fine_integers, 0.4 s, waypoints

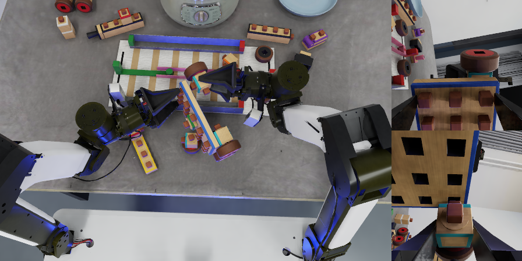R 338 -28 199, -1 100 7, -16 -7 99, 31. L 311 33 166, 48 -88 2, -14 -5 99, 77. Camera -2 -28 795, 35 2 -94, 3 -100 -1
33813,-2770,19939,-1723,20697,22117,3105,31052,3313,16572,15462,2724,5135,7739

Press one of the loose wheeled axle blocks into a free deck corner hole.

33947,-2641,19356,-1110,20999,22187,0,31063,3305,16574,15461,2714,5135,3589
